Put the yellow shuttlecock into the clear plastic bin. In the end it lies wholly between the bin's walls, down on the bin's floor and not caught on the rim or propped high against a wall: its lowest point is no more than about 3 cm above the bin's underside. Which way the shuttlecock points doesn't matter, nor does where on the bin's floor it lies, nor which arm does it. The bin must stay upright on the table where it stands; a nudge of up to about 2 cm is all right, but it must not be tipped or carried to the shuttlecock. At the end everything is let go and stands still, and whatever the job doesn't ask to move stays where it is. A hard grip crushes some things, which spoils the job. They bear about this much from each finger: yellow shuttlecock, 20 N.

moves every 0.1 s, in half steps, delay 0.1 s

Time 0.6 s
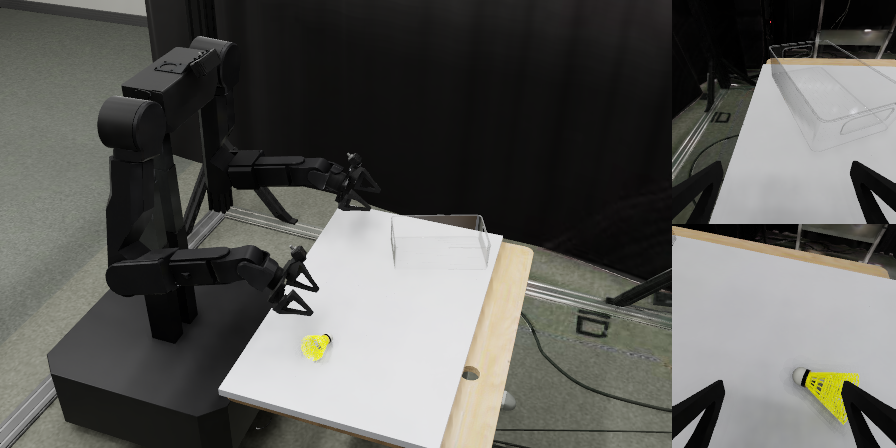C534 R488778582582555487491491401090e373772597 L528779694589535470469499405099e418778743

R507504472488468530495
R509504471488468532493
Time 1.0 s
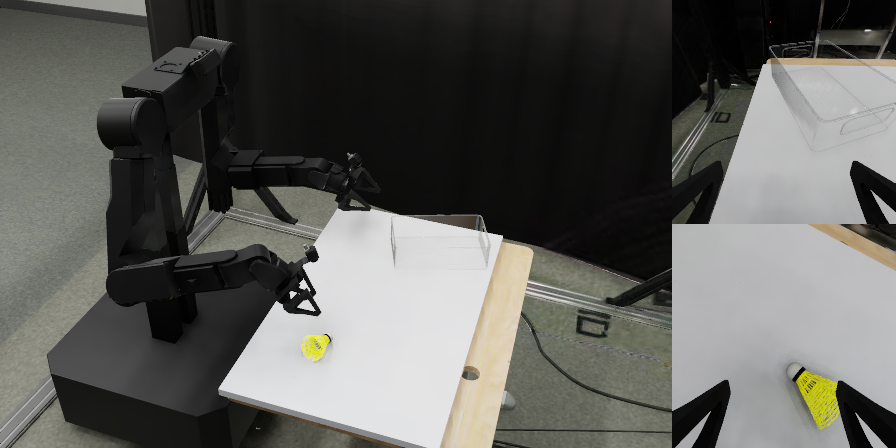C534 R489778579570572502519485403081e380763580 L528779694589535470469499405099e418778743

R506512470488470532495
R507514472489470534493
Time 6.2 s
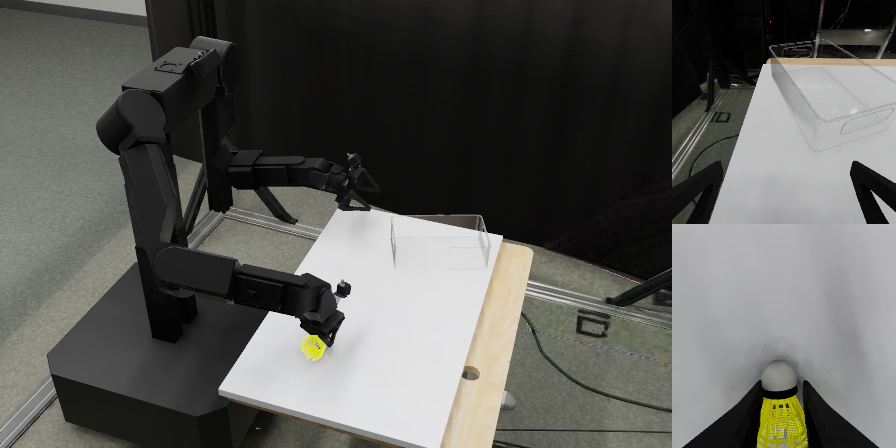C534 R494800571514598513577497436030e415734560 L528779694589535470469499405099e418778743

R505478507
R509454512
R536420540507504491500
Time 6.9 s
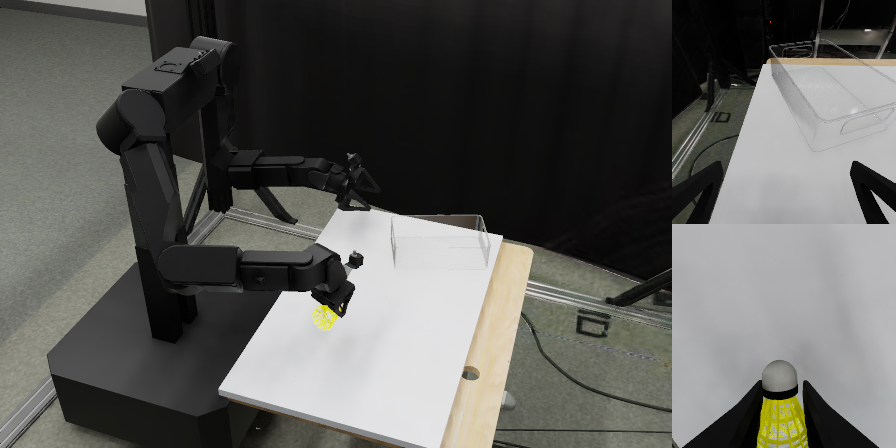C534 R503783583521596518570498429030e418734561 L528779694589535470469499405099e418778743

R582442602512508481500
R582454606517510481500
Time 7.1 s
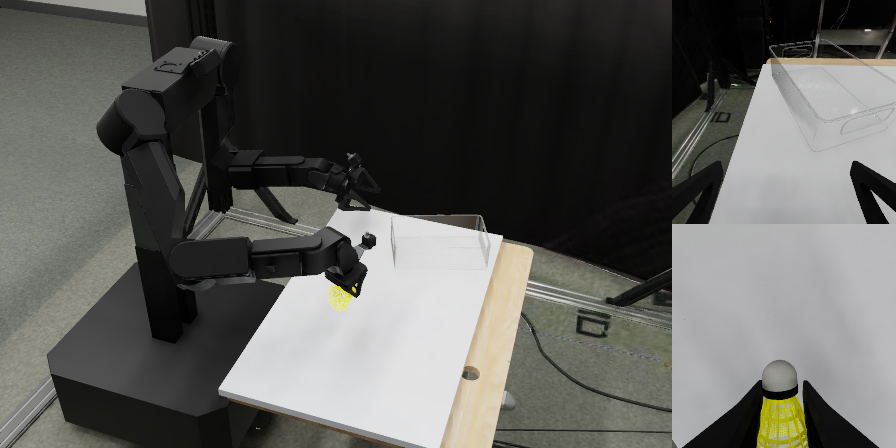C534 R512777593527594522567498426030e424734564 L528779694589535470469499405099e418778743

R583460610517510481500
R588462606517512481500
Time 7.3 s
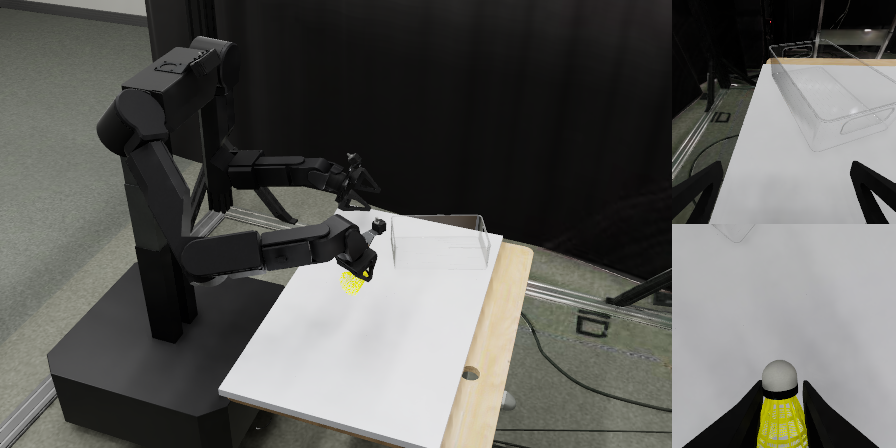C534 R520774604534591526564498423030e429736569 L528779694589535470469499405099e418778743

R588464602518514480500
R587478598517516483500
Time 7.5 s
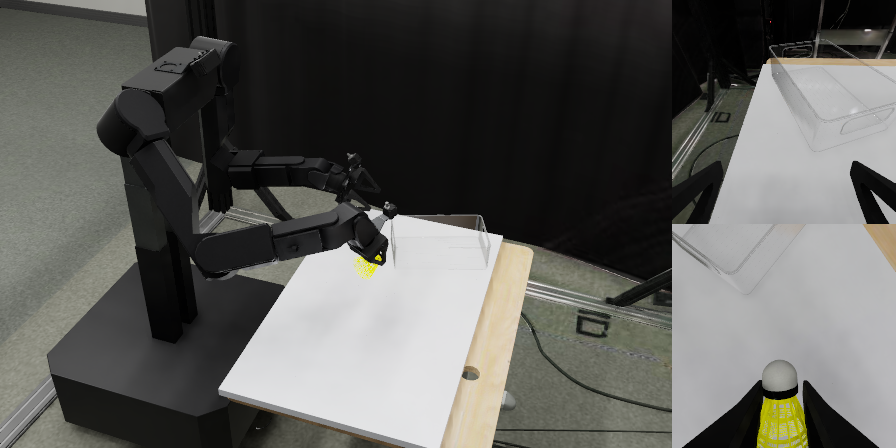C534 R531769618543585530559498419030e437738578 L528779694589535470469499405099e418778743

R585488599518516485500
R586492601518514485500
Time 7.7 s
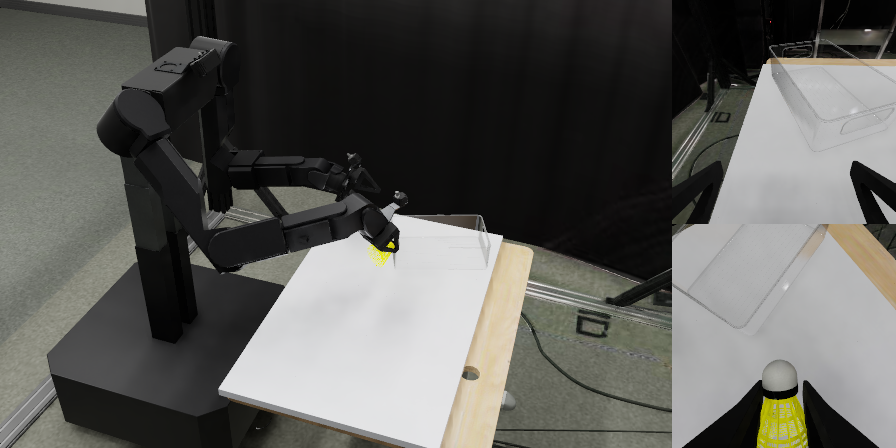C534 R537768625549581531555499417030e441739583 L528779694589535470469499405099e418778743

R585498599517512487500
R584508595514512491500
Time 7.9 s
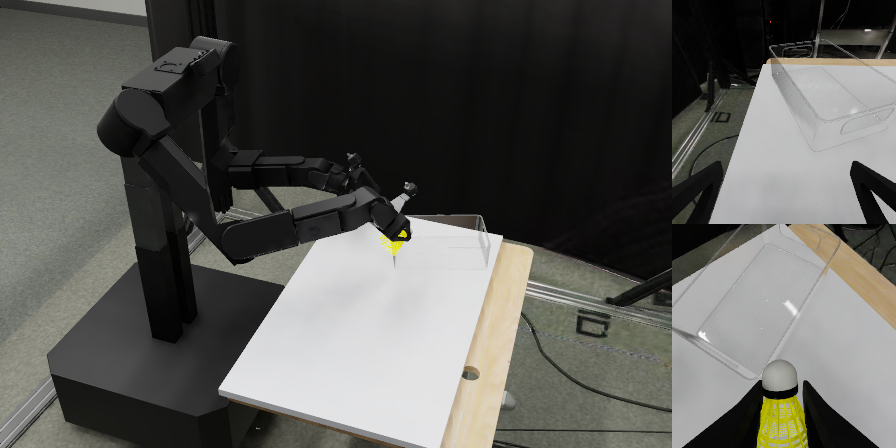C534 R548767639557574535551502414030e449739594 L528779694589535470469499405099e418778743

R583518593512514491500
R561524574509510495500
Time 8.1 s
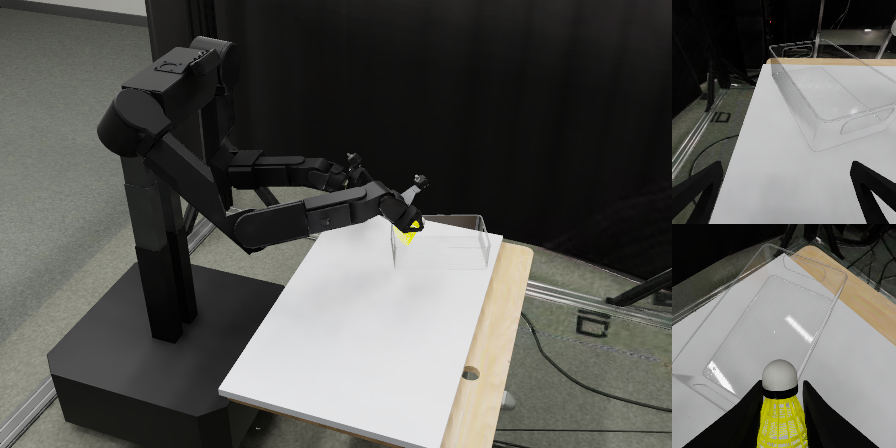C534 R558767649563569536546504411030e454737603 L528779694589535470469499405099e418778743

R542526551504506501500
R522520509499506503500
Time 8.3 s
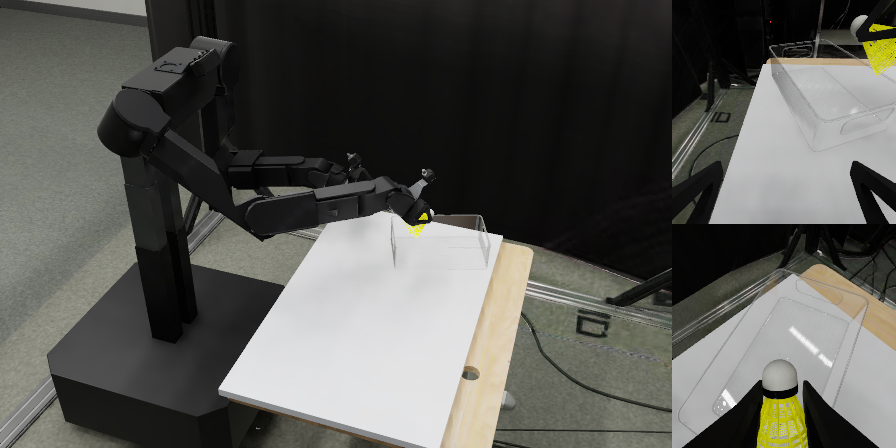C534 R562769658564567538546506412030e459735609 L528779694589535470469499405099e418778743

R510512486497506503500
R501506480
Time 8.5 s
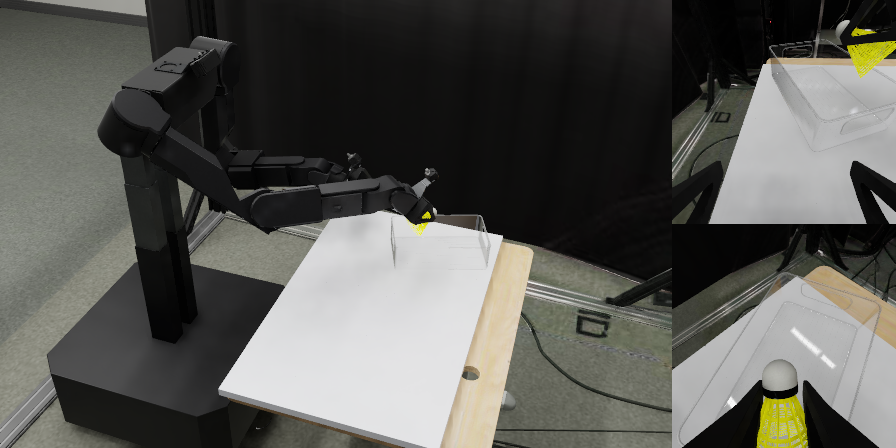C534 R563770658564568537545506411030e460733611 L528779694589535470469499405099e418778743

R501504485
R501502485
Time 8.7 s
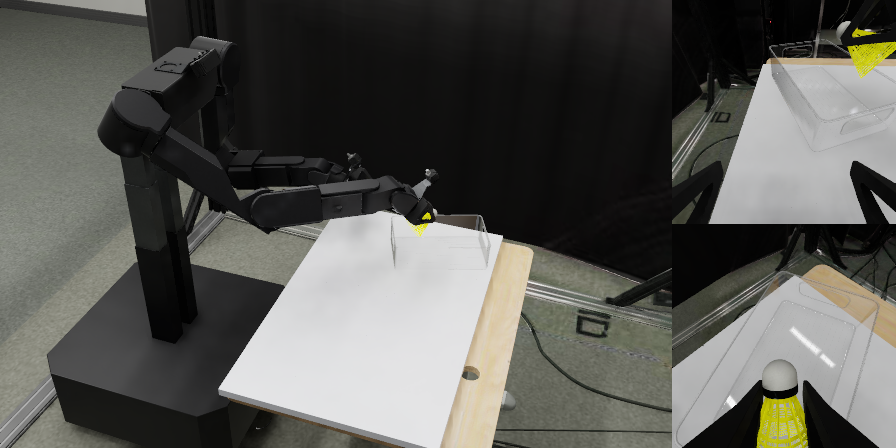C534 R563770658564568537545506411030e460733611 L528779694589535470469499405099e418778743

R501502485
R502502487
R500502489
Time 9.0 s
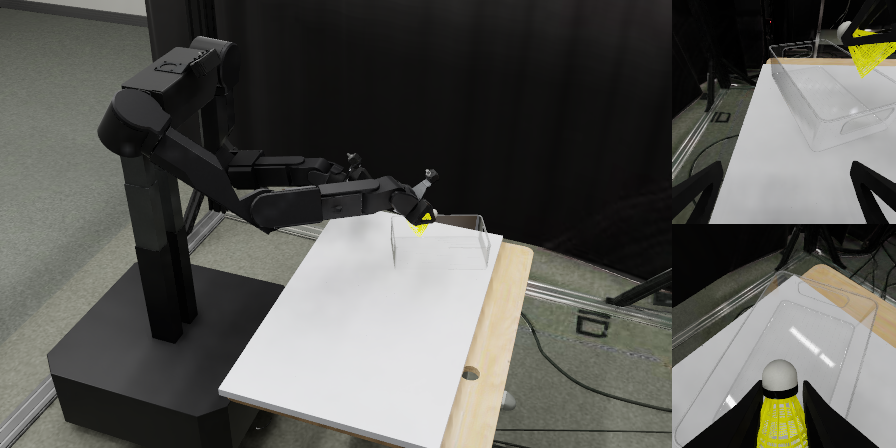C534 R563770658564568536544506411030e460733611 L528779694589535470469499405099e418778743

R500500494
hold
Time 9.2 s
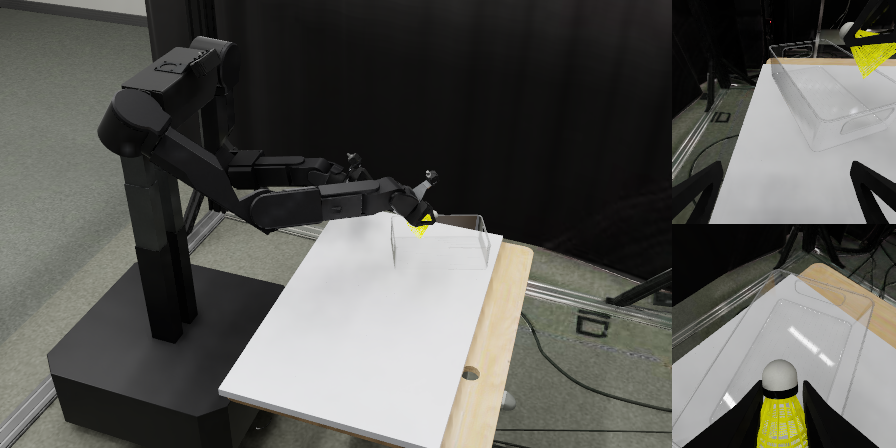C534 R563770657564568536544506410030e460733611 L528779694589535470469499405099e418778743

hold
hold
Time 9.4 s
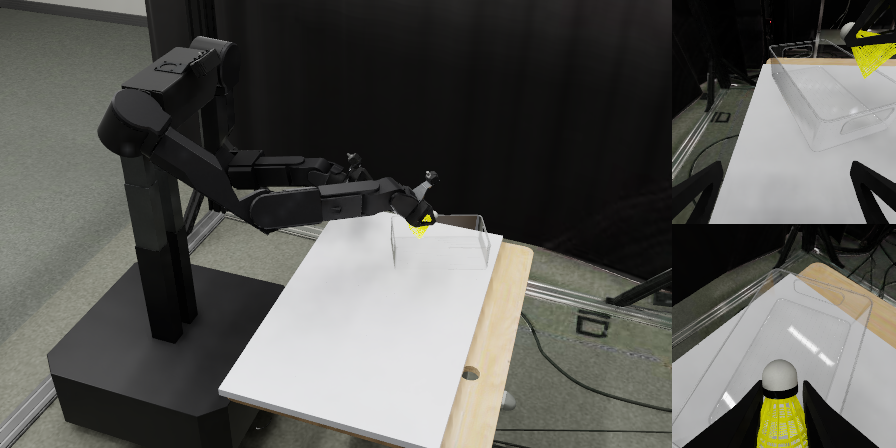C534 R563770656564568536544506410030e460733611 L528779694589535470469499405099e418778743

hold
R500506506503502501500e503496503
R501526519508508504500e508492510
R499548532509514507500e514486520
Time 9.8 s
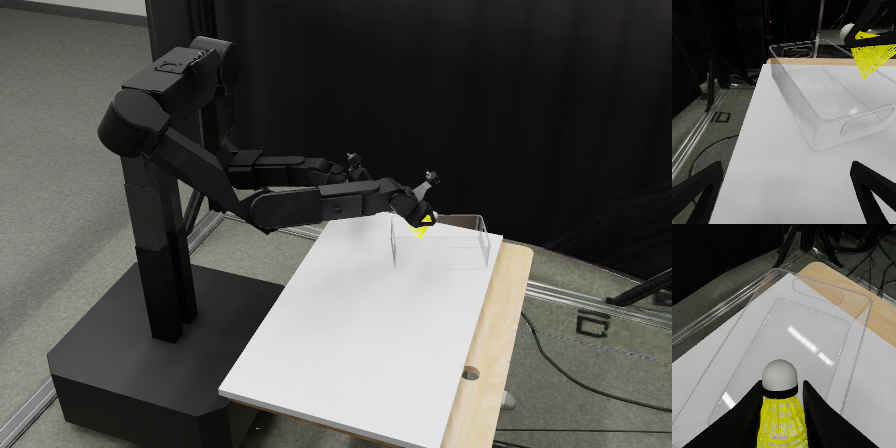C534 R563772658565567536541509409030e460733611 L528779694589535470469499405099e418778743

R493572528504522511500e517482530
R491576522502524510500e517482534
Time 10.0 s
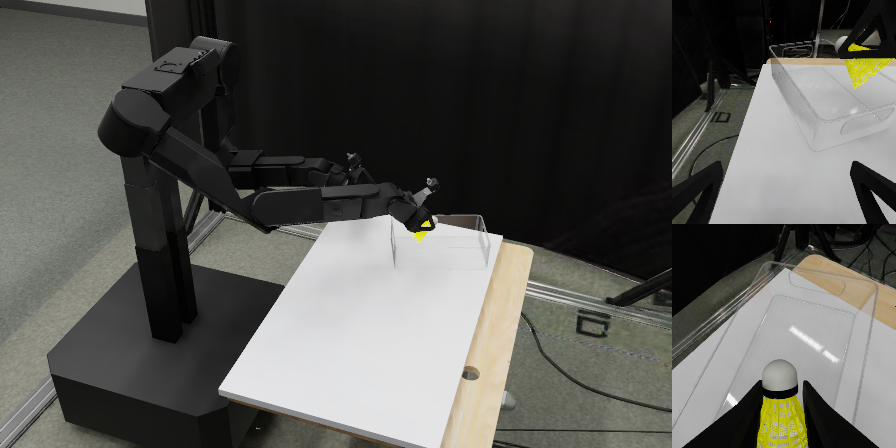C534 R563779657566569531530514406030e461732612 L528779694589535470469499405099e418778743

R490564521496518508500e516486537
R494540513495512504500e512488527
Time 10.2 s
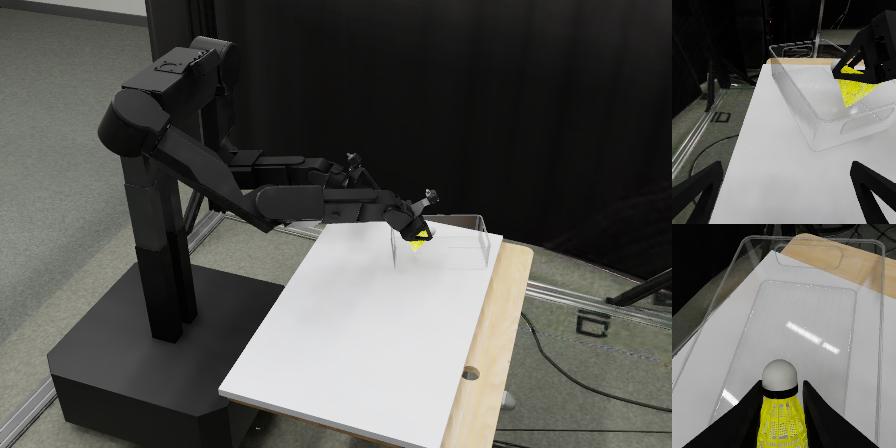C534 R562785658566570527524514404030e462731614 L528779694589535470469499405099e418778743

R499512509e507492514
R502496510
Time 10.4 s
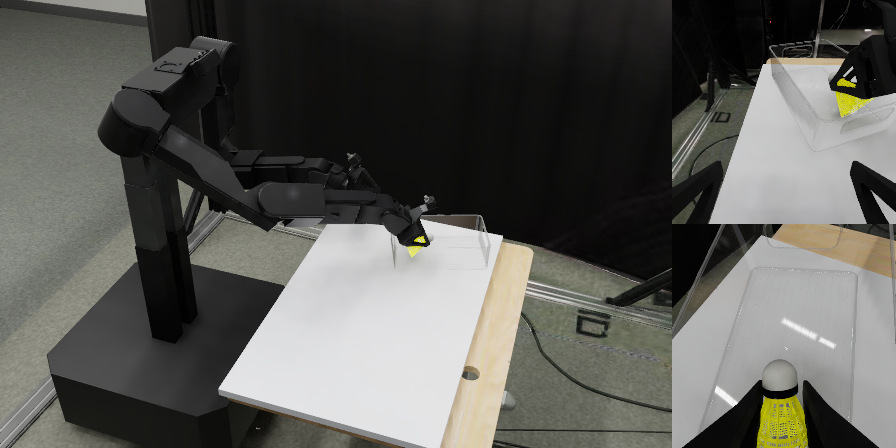C534 R561789658566572522520512403030e463730616 L528779694589535470469499405099e418778743

R504492511
R504492511
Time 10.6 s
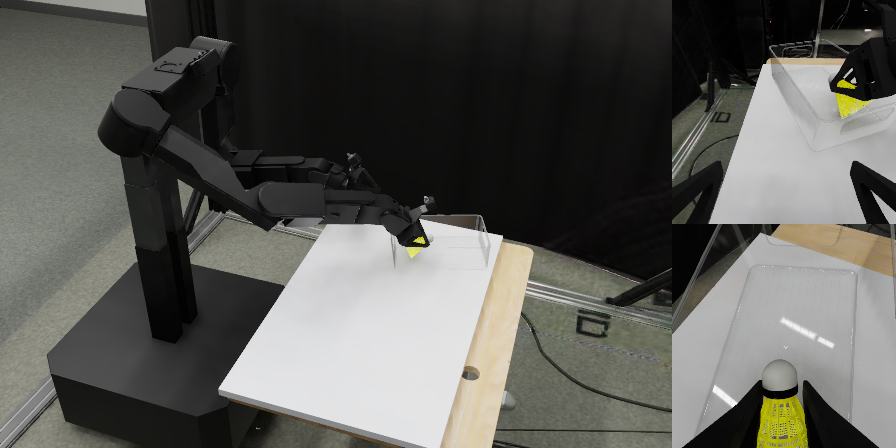C534 R561789658566572522520512403030e463730616 L528779694589535470469499405099e418778743

R504492511
R502492512
R502494512
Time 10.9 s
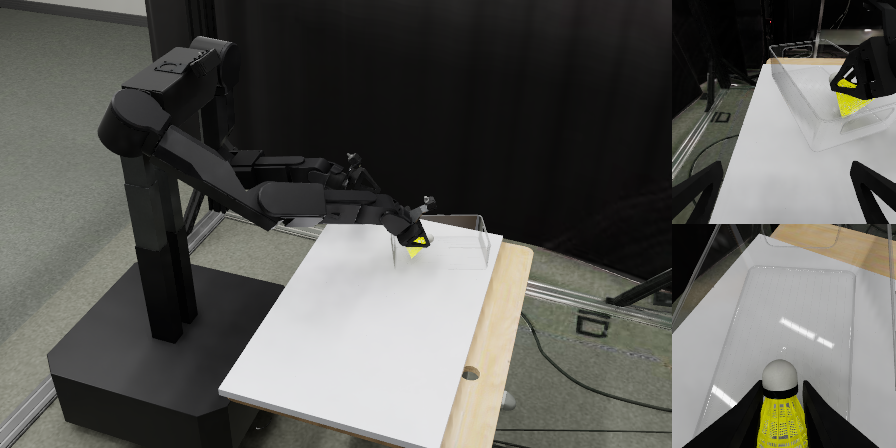C534 R561789658566572522520512403030e463730616 L528779694589535470469499405099e418778743

R500496513
R501498508
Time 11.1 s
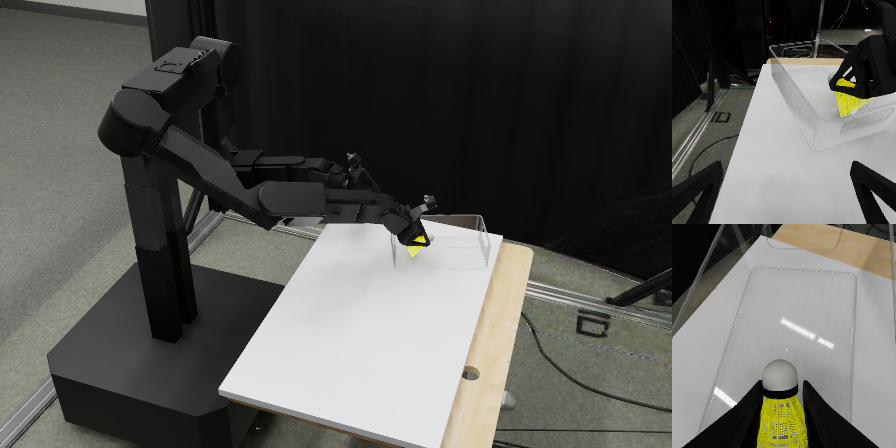C534 R561789659566571523520512403030e463730617 L528779694589535470469499405099e418778743

hold
hold
